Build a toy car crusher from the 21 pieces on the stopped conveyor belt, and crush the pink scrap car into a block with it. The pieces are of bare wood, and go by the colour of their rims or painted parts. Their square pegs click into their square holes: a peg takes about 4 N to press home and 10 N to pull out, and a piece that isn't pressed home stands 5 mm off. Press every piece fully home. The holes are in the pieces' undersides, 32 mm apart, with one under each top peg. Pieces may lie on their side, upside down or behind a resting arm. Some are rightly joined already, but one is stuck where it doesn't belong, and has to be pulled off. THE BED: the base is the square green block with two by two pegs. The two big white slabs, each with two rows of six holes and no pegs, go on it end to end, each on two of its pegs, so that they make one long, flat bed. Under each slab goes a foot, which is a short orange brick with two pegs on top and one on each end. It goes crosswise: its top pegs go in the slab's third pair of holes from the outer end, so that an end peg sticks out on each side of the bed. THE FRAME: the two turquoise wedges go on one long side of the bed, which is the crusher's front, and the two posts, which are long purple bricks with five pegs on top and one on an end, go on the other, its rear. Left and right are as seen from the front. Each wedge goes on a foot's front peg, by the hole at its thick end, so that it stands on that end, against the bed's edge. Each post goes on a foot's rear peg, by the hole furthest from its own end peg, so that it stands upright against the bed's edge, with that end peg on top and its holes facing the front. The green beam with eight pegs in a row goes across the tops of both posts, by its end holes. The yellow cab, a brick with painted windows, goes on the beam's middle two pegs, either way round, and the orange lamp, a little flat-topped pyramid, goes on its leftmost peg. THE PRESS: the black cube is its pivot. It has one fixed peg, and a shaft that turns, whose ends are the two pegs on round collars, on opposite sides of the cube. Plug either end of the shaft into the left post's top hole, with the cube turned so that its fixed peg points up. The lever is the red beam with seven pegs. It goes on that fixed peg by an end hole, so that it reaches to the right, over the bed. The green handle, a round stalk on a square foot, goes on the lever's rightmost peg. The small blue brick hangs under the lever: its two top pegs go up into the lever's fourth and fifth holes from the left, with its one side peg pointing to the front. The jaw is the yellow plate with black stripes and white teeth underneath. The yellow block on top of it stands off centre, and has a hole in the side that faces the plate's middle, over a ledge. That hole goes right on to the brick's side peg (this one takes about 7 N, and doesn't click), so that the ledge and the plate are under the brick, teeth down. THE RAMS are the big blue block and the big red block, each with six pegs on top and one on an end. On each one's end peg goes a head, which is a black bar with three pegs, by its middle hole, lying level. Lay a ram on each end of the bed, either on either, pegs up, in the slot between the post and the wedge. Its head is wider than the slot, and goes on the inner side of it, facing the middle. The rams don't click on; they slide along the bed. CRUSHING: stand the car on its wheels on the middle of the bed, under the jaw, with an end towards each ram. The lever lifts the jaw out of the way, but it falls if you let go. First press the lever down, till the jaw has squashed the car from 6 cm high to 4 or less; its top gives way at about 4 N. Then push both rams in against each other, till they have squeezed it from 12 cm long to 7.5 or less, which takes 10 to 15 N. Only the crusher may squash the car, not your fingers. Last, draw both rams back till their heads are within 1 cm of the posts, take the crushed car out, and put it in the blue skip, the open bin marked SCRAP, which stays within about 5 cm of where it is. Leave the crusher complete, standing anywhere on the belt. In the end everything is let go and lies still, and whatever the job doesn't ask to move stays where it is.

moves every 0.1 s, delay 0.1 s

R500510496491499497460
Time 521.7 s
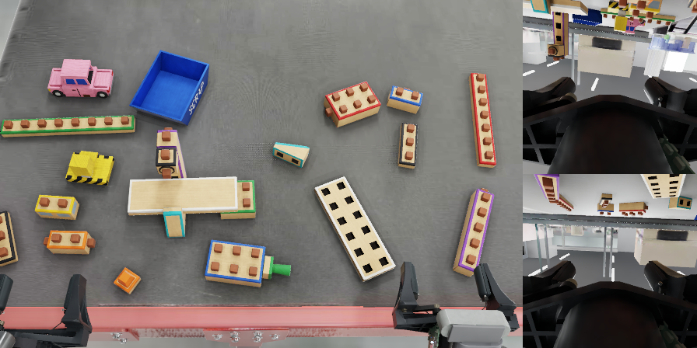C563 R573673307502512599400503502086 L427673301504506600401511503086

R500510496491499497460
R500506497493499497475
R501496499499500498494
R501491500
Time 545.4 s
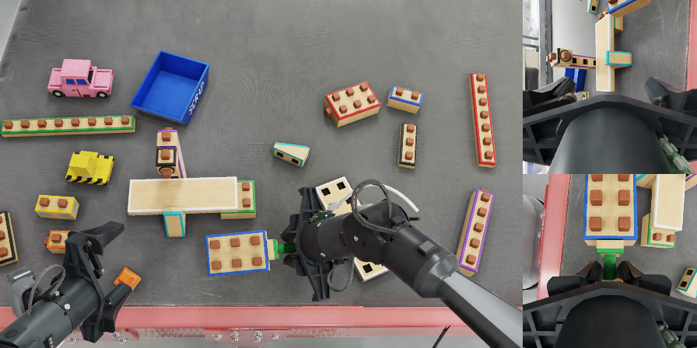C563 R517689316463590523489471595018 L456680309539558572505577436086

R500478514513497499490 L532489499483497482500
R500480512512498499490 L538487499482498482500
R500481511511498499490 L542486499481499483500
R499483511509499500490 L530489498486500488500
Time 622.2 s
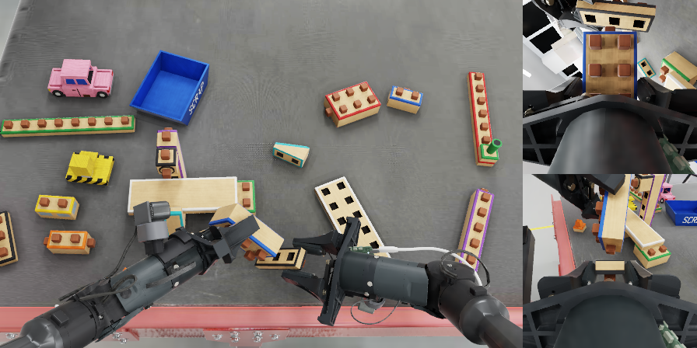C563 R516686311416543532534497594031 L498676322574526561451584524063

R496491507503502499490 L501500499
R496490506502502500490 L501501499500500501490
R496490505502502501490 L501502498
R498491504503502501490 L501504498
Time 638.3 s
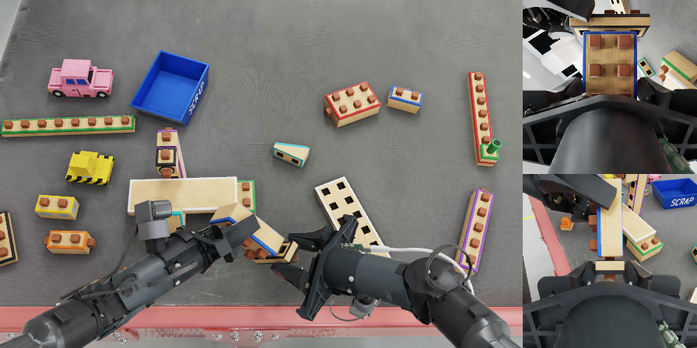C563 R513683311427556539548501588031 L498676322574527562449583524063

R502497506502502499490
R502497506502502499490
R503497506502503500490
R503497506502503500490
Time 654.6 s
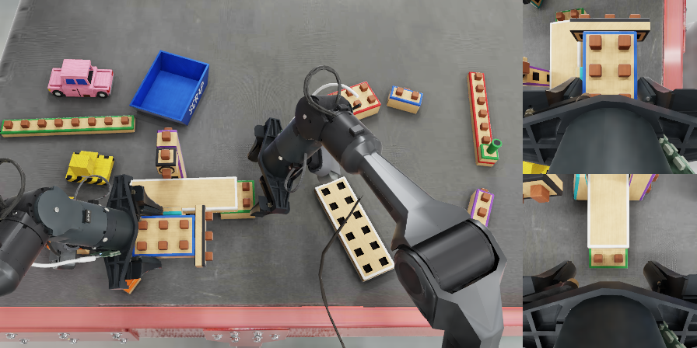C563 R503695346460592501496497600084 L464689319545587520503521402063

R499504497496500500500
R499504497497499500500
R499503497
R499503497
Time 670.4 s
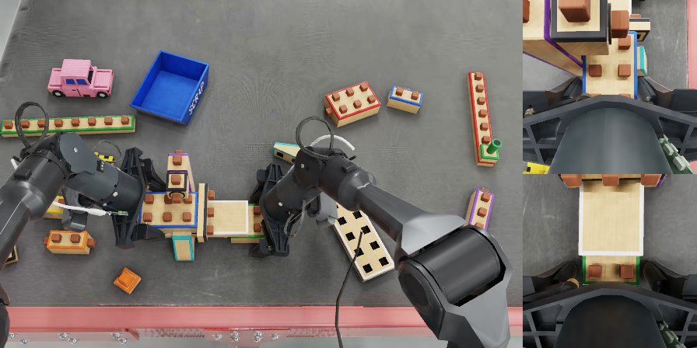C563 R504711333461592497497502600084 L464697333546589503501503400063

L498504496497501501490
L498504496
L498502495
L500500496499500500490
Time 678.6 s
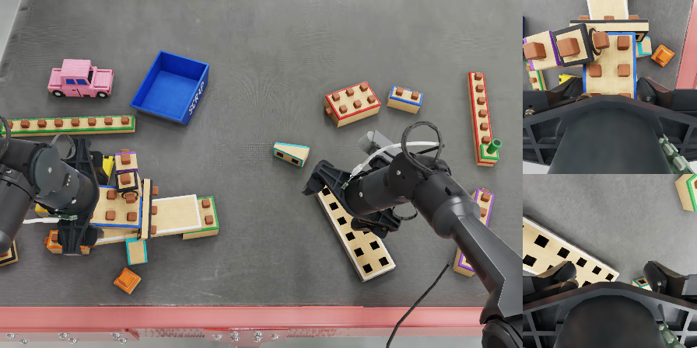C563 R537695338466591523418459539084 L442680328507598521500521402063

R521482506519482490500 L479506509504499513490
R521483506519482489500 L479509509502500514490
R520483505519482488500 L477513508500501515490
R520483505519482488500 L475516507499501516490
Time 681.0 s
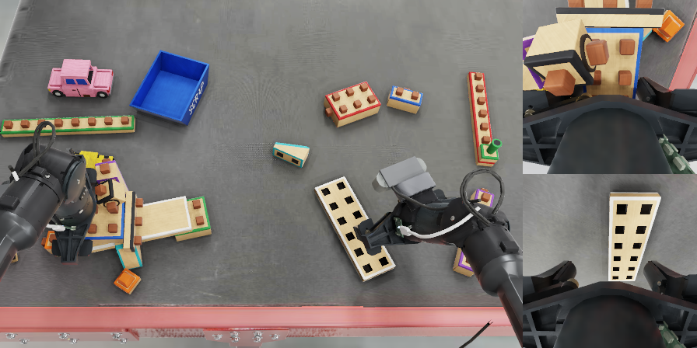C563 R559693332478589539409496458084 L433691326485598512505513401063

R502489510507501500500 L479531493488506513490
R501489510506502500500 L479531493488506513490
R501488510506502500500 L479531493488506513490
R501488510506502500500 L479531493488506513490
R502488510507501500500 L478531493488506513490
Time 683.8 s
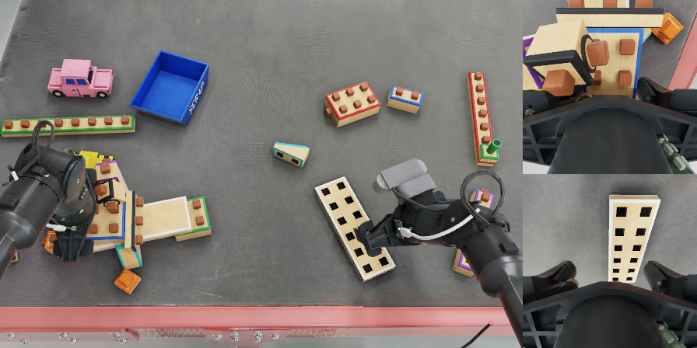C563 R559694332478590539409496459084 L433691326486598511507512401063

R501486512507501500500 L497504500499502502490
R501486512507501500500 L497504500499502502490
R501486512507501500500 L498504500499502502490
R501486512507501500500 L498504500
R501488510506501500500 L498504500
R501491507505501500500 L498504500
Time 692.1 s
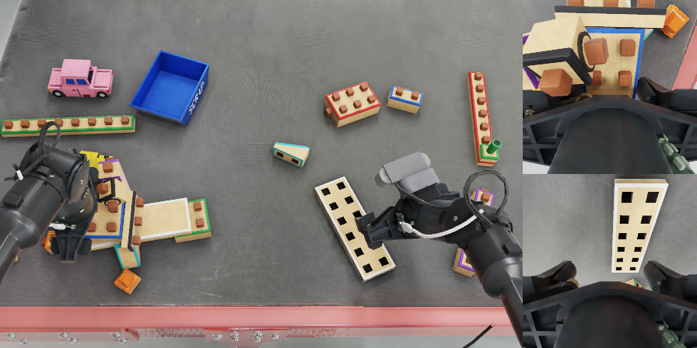C563 R559691335479587545409499459084 L432692327482598512500512401063

L485523489490500507490
L487522488490500506490
L487521488490500506490
L487521488490500506490
L487521488490500506490
L487521488491500506490
L487521488491500506490
L487521488491500506490
L487521488491500506490
L487521488491500506490
L487521488491500506490
L487521488491500506490
L500500500500500500490
hold
L498503499
L498505499
L498505499
L498505499
L498505499
L498505499
L498505499
L498505499
L498505499
L498505499
L498505499
L498505499
L498505499
L498505499
L498505499
L498505499
L498505499
L498505499
L498505499
L498505499
L498505499
L498505499
L498505499
L498505499
L498505499
L498505499
L498505499
L498505499
L498505499
L498505499
L498505499
L498505499
L498505499
L498505499
L498505499
L498505499
L498505499
L498505499
L498505499
L498505499
L498505499
L498505499
L498505499
L498505499
L498505499
L498505499
L498505499
L498505499
L498505499
L498505499
L498505499
L498505499
L498505499
L498505499
L498505499
L498505499
L498505499
L498505499
L498505499
L498505499
L498505499
L498505499
L498505499
L498505499
L498505499
L498505499
L498505499
L498505499
L498505499
L498505499
L498505499
L498505499
L498505499
L498505499
L498505499
L498505499
L498505499
L498505499
L498505499
L498505499
L498505499
L498505499
L498505499
L498505499
L498505499
L498505499
L498505499
L498505499
L498505499
L498505499
L498505499
L498505499
L498505499
L498505499
L498505499
L498505499
L498505499
L495510496496500503490
L489520490491500505490
L486525487489499507490
L487521487490500506490
L487521488491499506490
L487521488491499506490
L487520488491499506490
L487520488491499506490
L487521488491499506490
L487521488491499506490
L487521488491499506490
L487521488491499506490
L487521488491499506490
L487521488491500506490
L487521488491499506490
L487520488491499506490
L487520488491499506490
L500500500500500500490
hold
L498503499
L498505499
L498505499
L498505499
L498505499
L498505499
L498505499
L498505499
L498505499
L498505499
L498505499
L498505499
L498505499
L498505499
L498505499
L498505499
L498505499
L498505499
L498505499
L498505499
L498505499
L498505499
L498505499
L498505499
L498505499
L498505499
L498505499
L498505499
L498505499
L498505499
L498505499
L498505499
L498505499
L498505499
L498505499
L498505499
L498505499
L498505499
L498505499
L498505499
L498505499
L498505499
L498505499
L498505499
L498505499
L498504499
L498505499
L498505499
L498505499
L498505499
L498505499
L498505499
L498505499
L498505499
L498505499
L498504499
L498505499
L498505499
L498505499
L498505499
L498505499
L498504499
L498505499
L498505499
L498504499
L498505499
L498505499
L498505499
L498505499
L498504499
L498505499
L498505499
L498505499
L498505499
L498504499
L498505499
L498505499
L498505499
L498505499
L498505499
L498505499
L498505499
L498504499
L498505499
L498505499
L498505499
L498504499
L498505499
L498505499
L498504499
L498505499
L498505499
L498505499
L498505499
L498504499
L498505499
L498505499
L495510496496500503490
L489520490491499505490
L486524487489499506490
L487521487491499506490
L487520488491499506490
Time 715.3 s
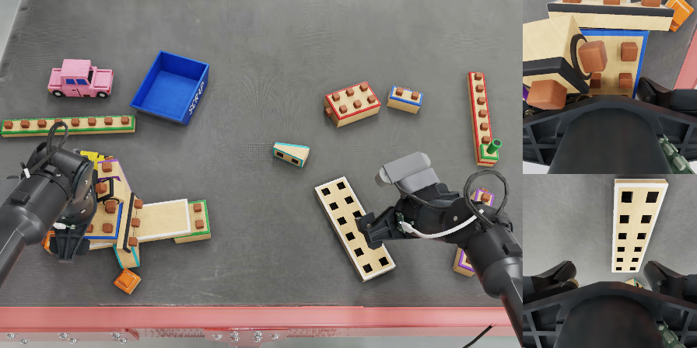C563 R559691335479587545409498459084 L431693327479597511498511401063

L487520488491499506490
L487520488491499506490
L487520488491499506490
L487520488491499506490
L487520488491499506490
L487520488491499506490
L487520488491499506490
L487520488491499506490
L488520488491499506490
L488520488491499506490
L487520488491499506490
L487520488491499506490
L500500500500500500490
hold
L498503499
L498505499
L498505499
L498505499
L498505499
L498504499
L498505499
L498505499
L498505499
L498505499
L498505499
L498505499
L498505499
L498505499
L498505499
L498505499
L498504499
L498505499
L498505499
L498505499
L498505499
L498505499
L498505499
L498505499
L498505499
L498505499
L498505499
L498505499
L498505499
L498505499
L498505499
L498505499
L498505499
L498505499
L498505499
L498505499
L498505499
L498505499
L498505499
L498505499
L498505499
L498505499
L498505499
L498505499
L498505499
L498505499
L498505499
L498505499
L498505499
L498504499
L498505499
L498505499
L497504500499503501490
L496505500499506500490
L494504501500512500490
L491504501500515500490
L488502501501520500490
L487500502503522500490
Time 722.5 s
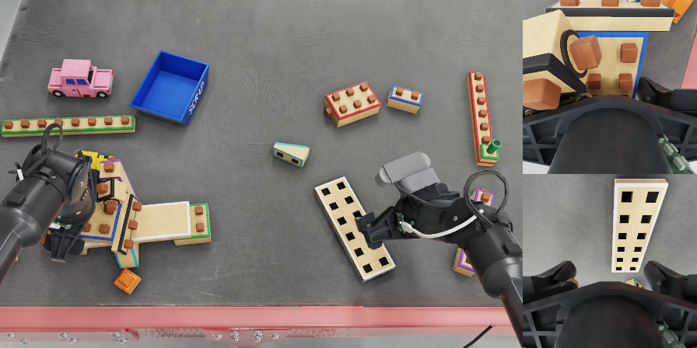C563 R559691335479587545409498459085 L430694329481597514484512402063

L487497502504522500490
L488493504506521500490
L490488508509520499490
L491484511512520499490
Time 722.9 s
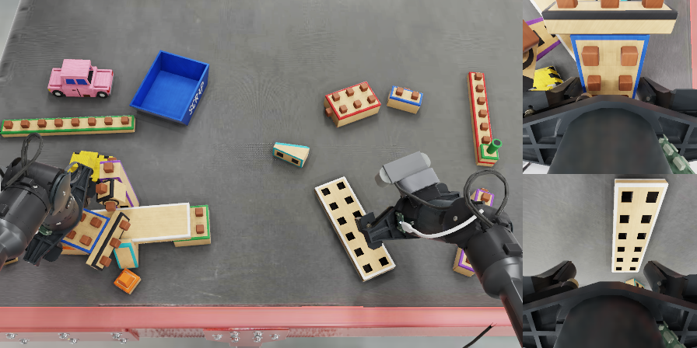C563 R559691335479587545409498459085 L424697327483597517458509410063

L491480513514520500490
L492477517516519500490
L492474519518518501490
L493470521519518501490
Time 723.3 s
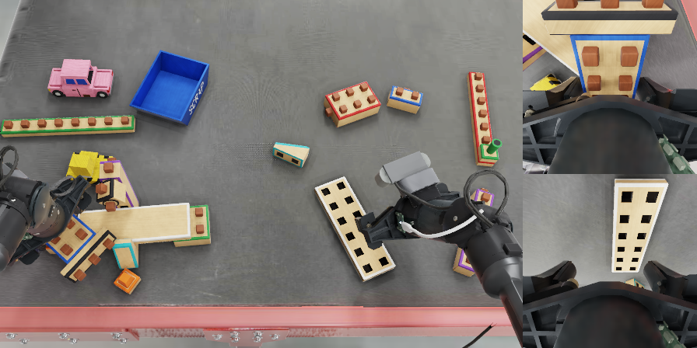C563 R559691335479587545409498459085 L420697327486596524435509425063

L492467523521517502490
L492465525522517503490
L491463525523516504490
L490461525524515505490
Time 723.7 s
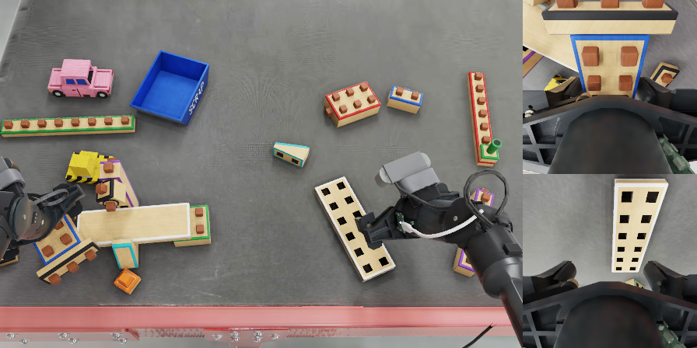C563 R559691335479587545409498459085 L416695328488593535417510445063

L489458524524514506490
L488456524524514508490
L487455523524513509490
L486454522525512510490
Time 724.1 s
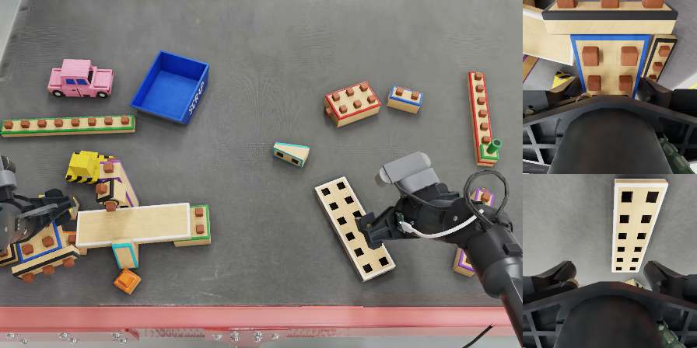C563 R559691335479587545409498459085 L412691330487588546406504465063

L487455520523510509490
L488455519522508508490
L493458519520503504490
L496462520519499500490
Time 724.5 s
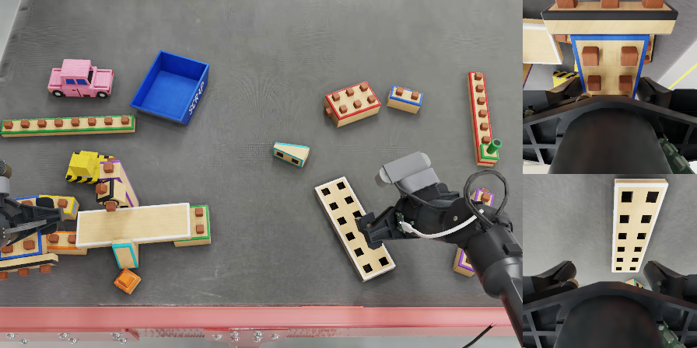C563 R559691335479587545409498459085 L408688330485583553402494483063

L499464520518496497490
L499464520518496496490
L499464520518496496490
L498464521518496496490
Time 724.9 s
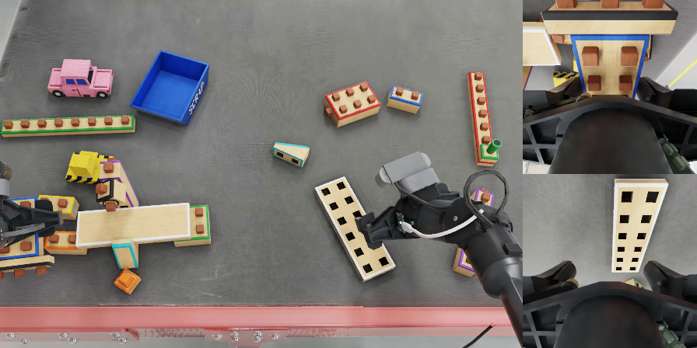C563 R559691335479587545409498459085 L407687330485583554401492485063

L498464521517495496490
L498464521517495496490
L499464521517495496490
L499464521517495496490
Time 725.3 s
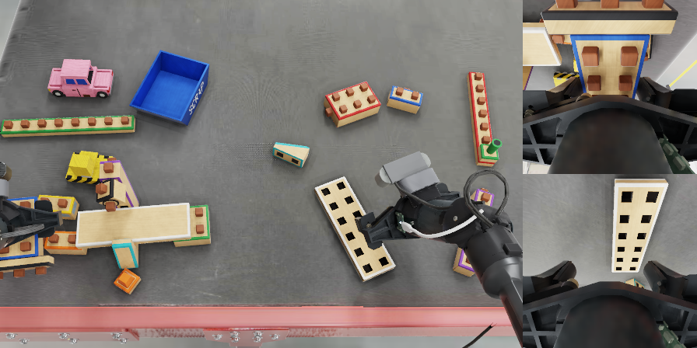C563 R559691335479587545409498459085 L407687330485583554401493485063

L499464521517495496490
L499464521517495496490
L499464521517495496490
L500500500500500500490
hold
L500494504503499499490
L500482514509497498490
L500476520513496497490
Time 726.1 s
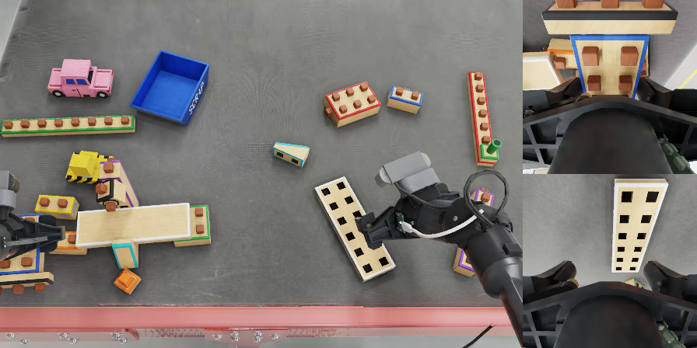C563 R559691335479587545409498459085 L408693325486588546401490489063

L500476520513496497490
L501476520513496497490
L501476520513496497490
L500476520513496497490
L500476520513496497490
L500476520513496497490
L500476520513496497490
L500476520513496497490
L500476520513496497490
L500476520513495496490
L500476520513495496490
L500477519512496497490
L500478519512496497490
L500478518512496497490
L500478518512496497490
L500478518512496497490
L500478518512496497490
L500478518512496497490
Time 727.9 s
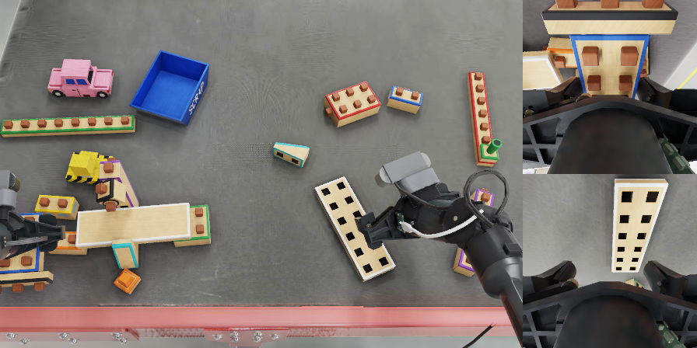C563 R559691335479587545409498459085 L408692325486587547401490489063

L500481515510497498490
L499486509507498499490
L499492504504499499490
L499494503
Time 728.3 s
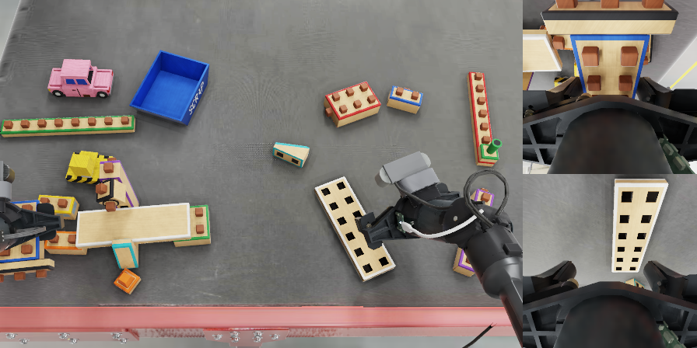C563 R559691335479587545409498459085 L407689329486584553401492486063

L499495503
L500495503
L499494503
L499494503
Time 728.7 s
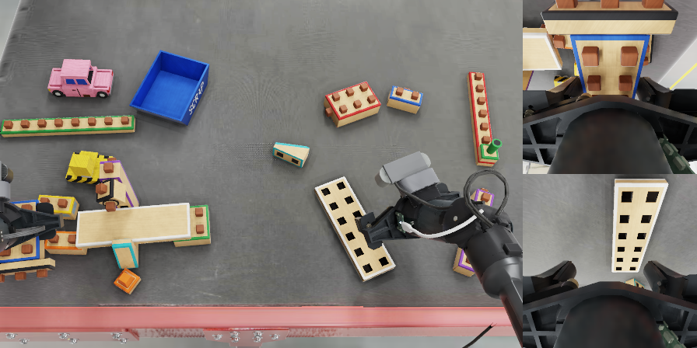C563 R559691335479587545409498459085 L407689329486584553401493485063

L499495503
L500495502
L500495502
L499495502
L499495502
L500495502
L500495502
L500495502
L500485509506499499490
L500466519514497497490
L500457523518496496490
L500466517514497497490
L499480510509498498490
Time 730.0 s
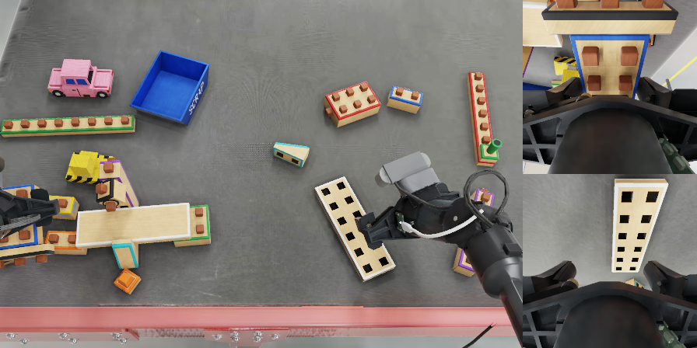C563 R559691335479587545409498459085 L407681333486578561402497482063

L499490505505499499490
L499492504504500500490
L499492504504500500490
L499492503503500500490
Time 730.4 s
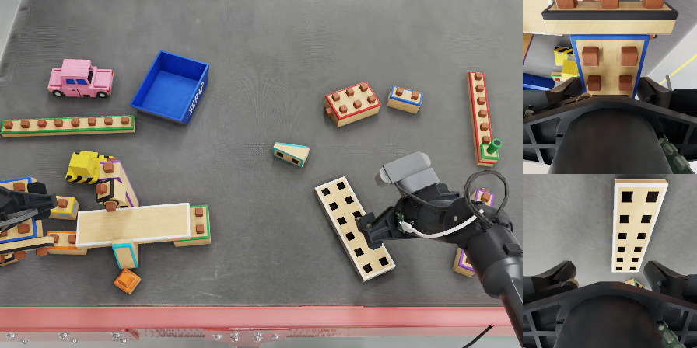C563 R559691335479587545409498459085 L407680334487577563402499481063

L499492503503500500490
L499492504503500501490
L499492503503500501490
L499493503503500501490
L500493503503500500490
L500493503503500500490
L500493503503500501490
L499493503503500501490
L500493503503500501490
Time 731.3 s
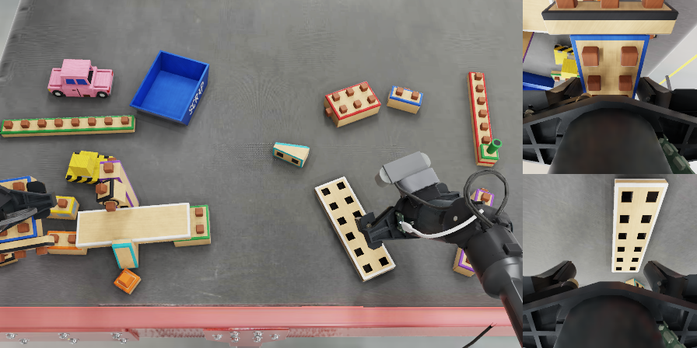C563 R559691335479587545409498459085 L407680335487576563402499480063

L500493503503501501490
L500493503503501501490
L500493503503501501490
L500493503503501501490
L500493503503500501490
L500493503503500501490
L500493503503501501490
L500493503503501501490
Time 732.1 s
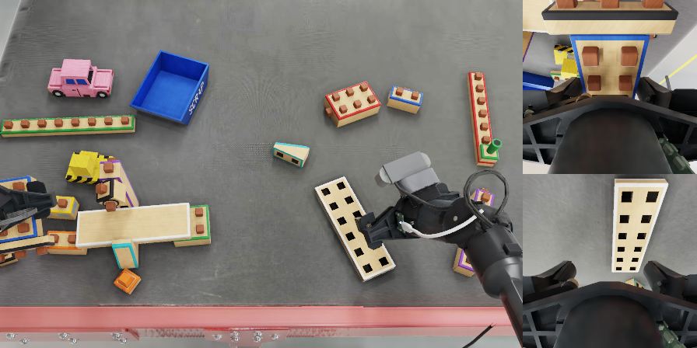C563 R559691335479587545409498459085 L407680335486576563402499480063

L500493503503501501490
L500493503503500501490
L500493503503500501490
L499493503503501501490
L500493503503501501490
L499493503503501501490
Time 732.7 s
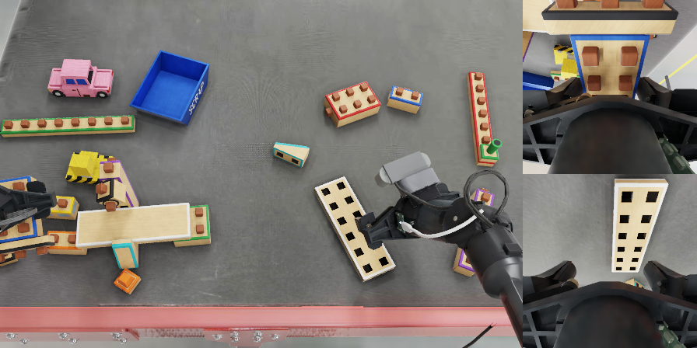C563 R559691335479587545409498459085 L407680335486576563402499480063

L499493503503500501490
L500493503503500501490
L500493503503500500490
L500493503503501500490
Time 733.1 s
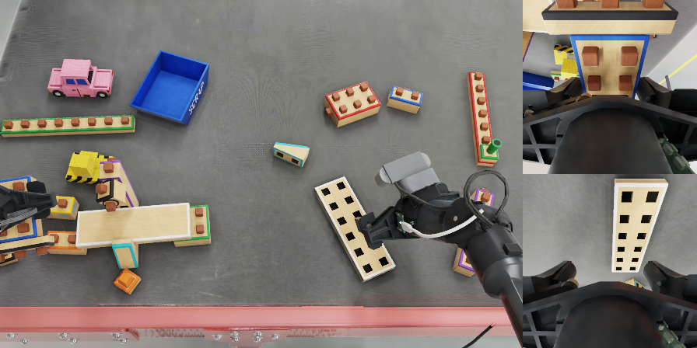C563 R559691335479587545409498459085 L407680335486576563402499480063

L500493503503501501490
L499493503503501501490
L499493503503500501490
L499493503503500501490
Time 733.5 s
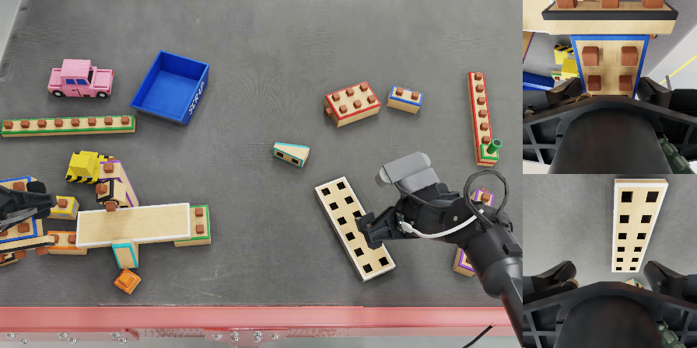C563 R559691335479587545409498459085 L407680335487576563402499480063

L499493503503500501490
L500493503503500501490
L500493503503500501490
L500493503503500501490
L500493503503501501490
L500493503503501501490
L500493503503501501490
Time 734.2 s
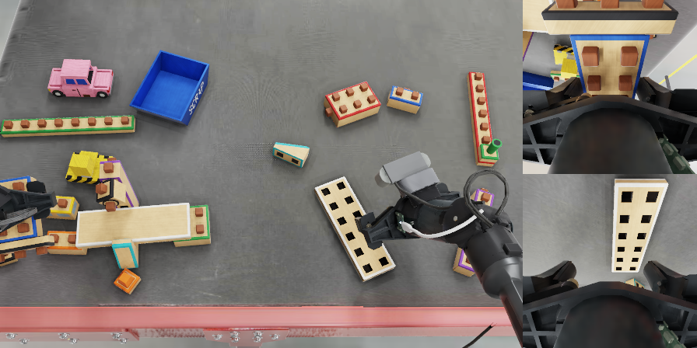C563 R559691335479587545409498459085 L407680335486576563402499480063

L500493503503501501490
L500493503503501501490
L500493503503501501490
L500493503503500500490
L500493503503500500490
L500493503503500500490
L500493503503500501490
L500493503503500501490
L500493503503501501490
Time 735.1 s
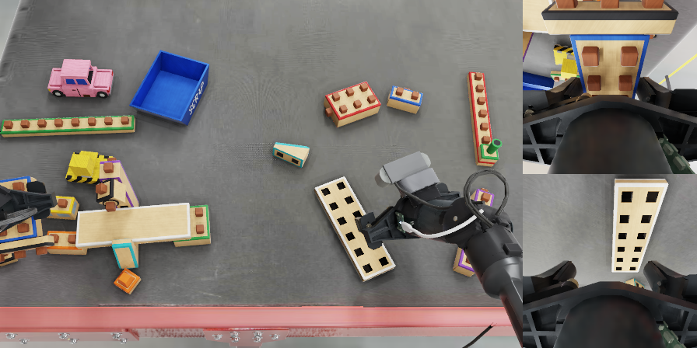C563 R559691335479587545409498459085 L407679335486576563402499480063

L500493503503501500490
L499494503503501501490
L499494503503500501490
L499494503
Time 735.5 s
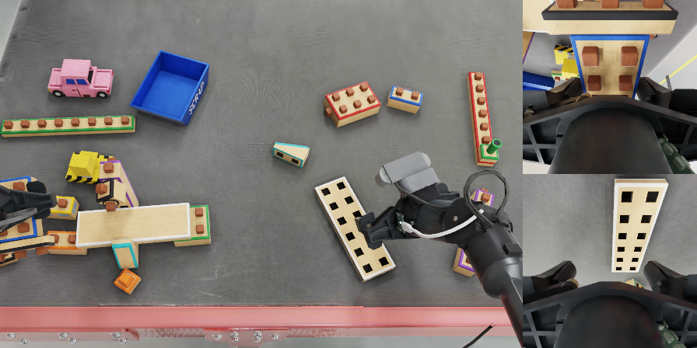C563 R559691335479587545409498459085 L407679335487576563402499480063

L499494503
L500494503
L500494503
R500501500500500500470 L501489501504501501490
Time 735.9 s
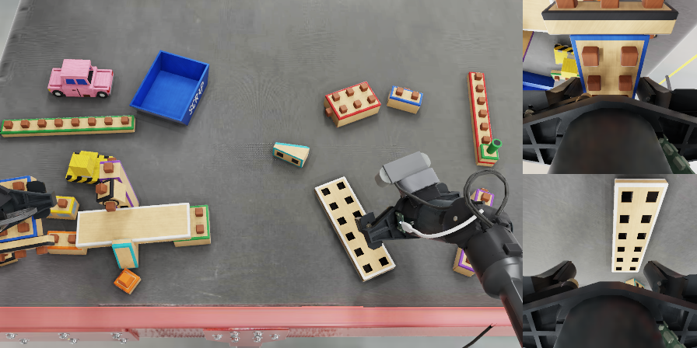C563 R559691335479587545409498459085 L407679335487576563402499480063

R500501500500500500470 L503483500506501500490
R500501500500500500484 L504480499507501500490
L506479499507501500490
L509476498508501499490
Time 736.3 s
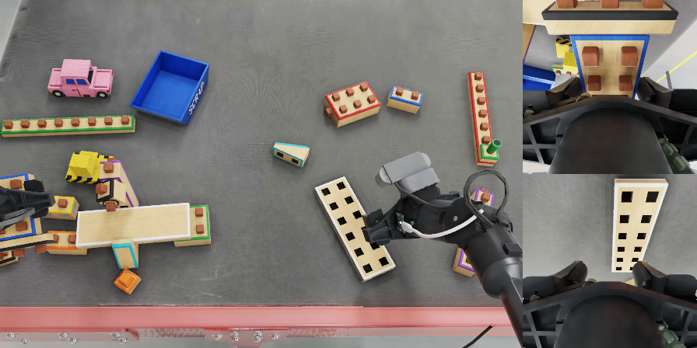C563 R559691335479587545409498459056 L408675334486573567402500480063

L512474498508502498490
L514472497509502497490
L515471497509502496490
L520471497508502495490
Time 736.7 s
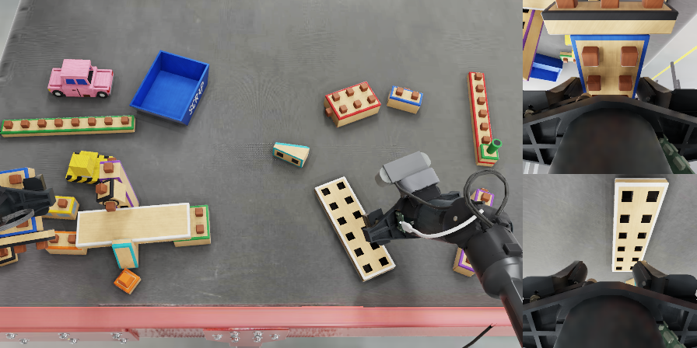C563 R559691335479587545409499460056 L411668333489568573402502482063

L524471498508503493490
L527472498507504491490
L527474498506504491490
L531477498504504490490
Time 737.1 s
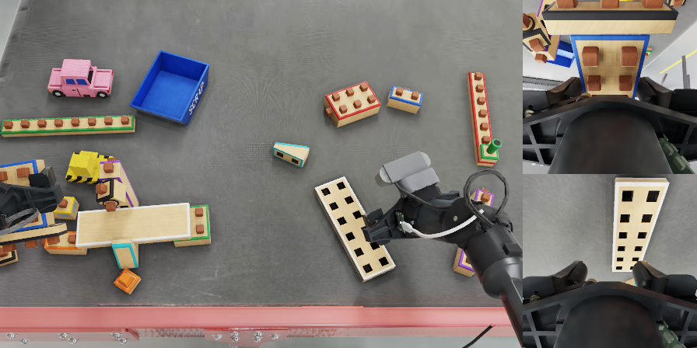C563 R559691335479587545409499459056 L419660332495563578401510486063

L533481499502505489490
L534484499501505488490
L534486499500505488490
L534489499498505488490
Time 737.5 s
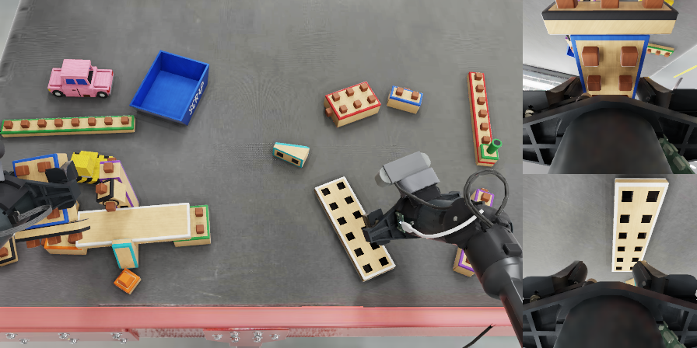C563 R559691335479587545409499459056 L429655332506562579403521492063

L534492499497506488490
L534497499495506489490
L535501500493506489490
R498498491500501501500 L535504500492505490490
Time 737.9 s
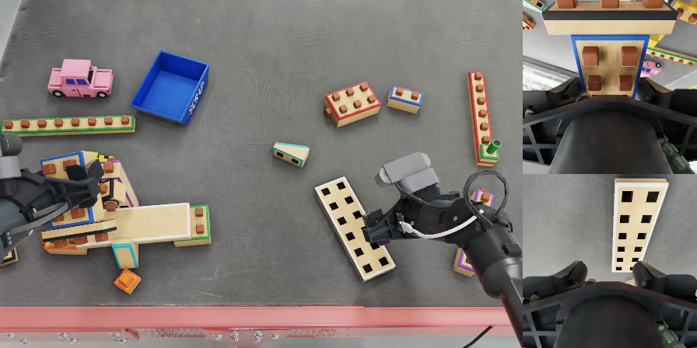C563 R559691335479587545409499459056 L440653331519562576405532497063

R495497482501502502500 L535505500491505491490
R490491472503504505500 L534506499491505491490
R485486467505505508500 L533507499491505492490
R487488475505504507500 L524506499493503494490
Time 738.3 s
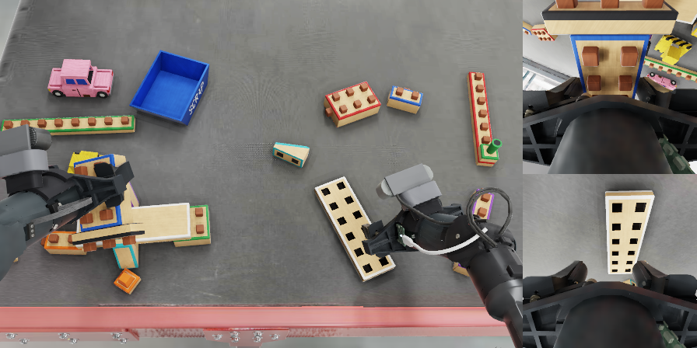C563 R558689329478585547408497462056 L450654330528567569408540499063

R484486477505505511500 L524506499492503494490
R480483476506506514500 L526507498492503494490
R482485480505505512500 L523506498493503494490
R480483481504505515500 L525508497492504494490
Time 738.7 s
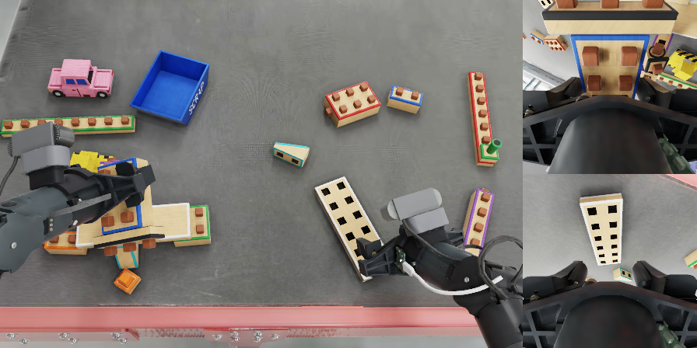C563 R553684320471578555406490466056 L457656330534570563411545499063

R478480481504506518500 L528509496490504494490
R474477480503506521500 L533511494488505494490
R473476481502506523500 L535512492487505494490
R474477483500505524500 L535513490486505494490
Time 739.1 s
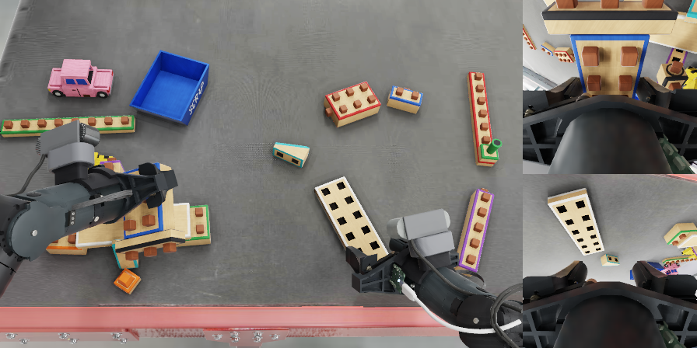C563 R546676314461568562408474471056 L466659329540573555413549499063

R475478485498505524500 L535513490486504495490
R475480486496504524500 L535513488486504495490
R475481486494503524500 L535513487485504495490
R476484488491502523500 L535512486485505495490
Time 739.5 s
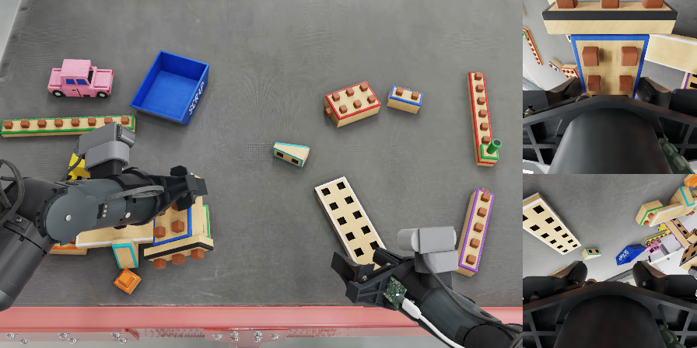C563 R539669308448557563416451476056 L476664327546578543415552496063

R476486489489502523500 L535512485485505496490
R476488490487501522500 L535513485485505497490
R476488492485501521500 L535514484485505498490
R476491494483501519500 L533515488486504498490
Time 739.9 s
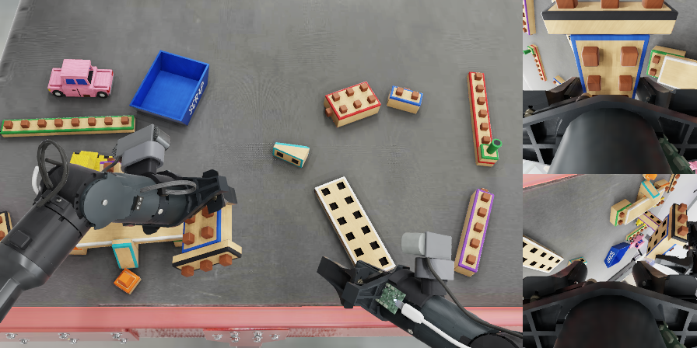C563 R532666303437551559429431485056 L487668325550581530416554493063

R475492496482501518500 L532515491487504499490
R475496499481501515500 L531516493488503500490
R476500503480501513500 L529516493488503500490
R483499506485501509500 L521510492491502500490
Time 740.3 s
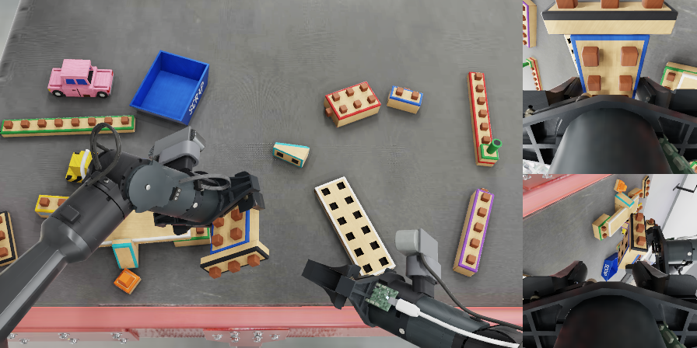C563 R525664299429550549442418500056 L497675325550584520415552489063

R484501509486501507500 L516508493492502500490
R483502510486501506500 L514506494494502499490
R482504509485500505500 L513505495494502499490
R487502506489500504500 L509501493495501499490
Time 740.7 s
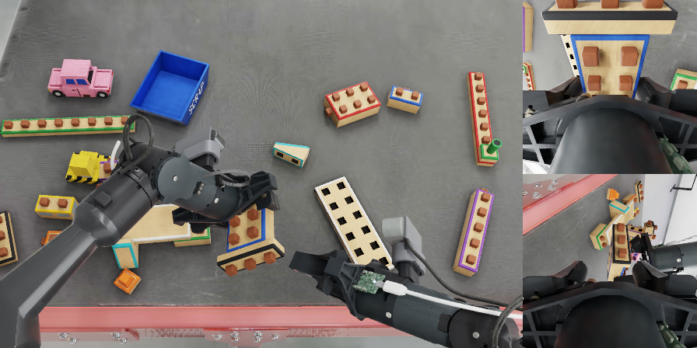C563 R520665301427553543448416514056 L501680327549586515415550488063

R489501506492500503500 L508499493496501499490
R490502506493499502500 L508498492496501499490
R489502507493499502500 L507499493496501499490
R489502507493499501500 L507500493496501499490
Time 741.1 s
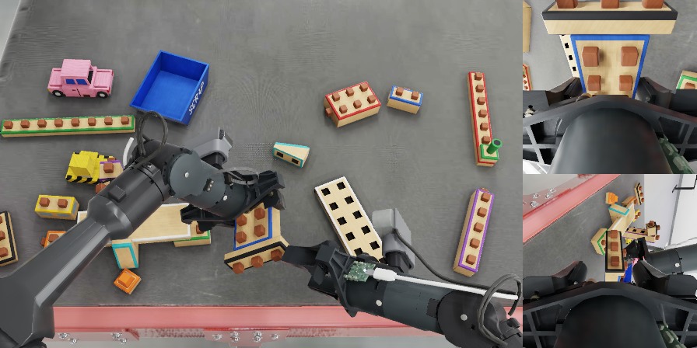C563 R518667303426555540449417521056 L504682328548587513414550487063

R489502507493499501500 L506500493496502499490
R490502507493500501500 L507499493496502499490
R492502505495499501500 L505496492497501499490
R494500503496499501500 L504494490497501498490
